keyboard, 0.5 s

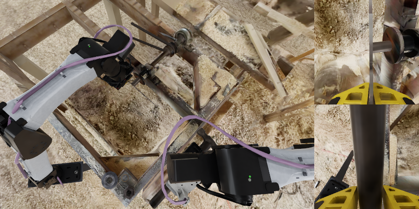R 128 509 -39, -7 100 -6, -70 -1 72, 26. L -98 576 280, 17 97 20, 65 -26 71, 2. Camera 722, 5 96 29, 100 -5 0

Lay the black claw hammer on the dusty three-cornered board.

R> x26 L> d12 r1 w14 x2
